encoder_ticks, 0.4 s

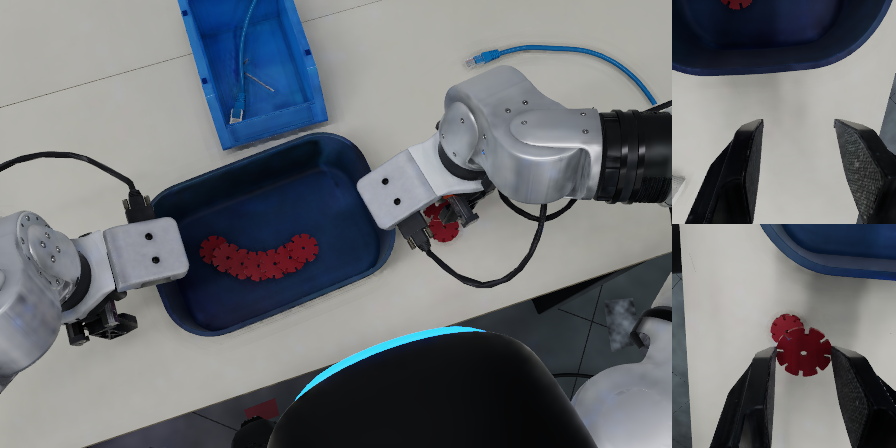R joints -87 -70 79 -29 24 53 67, 242 -136 87, -3 9 -100, 99 16 -1, 31. L joints -108 81 -104 -24 -39 42 -57, 242 174 100, -1 -13 -99, -100 -1 1, 41. Camera 75 26 693, 28 -10 -96, -32 -95 0
1056,1248,2942,1723,2321,2655,2805,31,822,2967,869,1771,1600,2529,1404,41

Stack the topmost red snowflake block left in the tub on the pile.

1150,1261,2956,1724,2327,2702,2690,25,822,2967,869,1771,1600,2529,1404,40
